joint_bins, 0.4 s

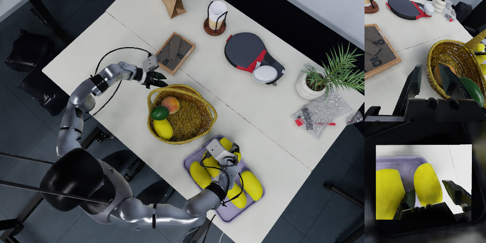R joints -79 -66 97 40 29 -16 33, 391 -240 49, 51 24 -83, 86 -12 49, 64. L joints -76 52 -54 41 -74 41 -33, 428 121 115, 55 -64 -54, -54 -76 36, 33. Camera 146 -216 1075, 20 18 -96, 65 -76 0

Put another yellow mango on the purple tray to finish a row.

128 128 128 128 128 128 128 200 131 120 130 134 125 125 136 108
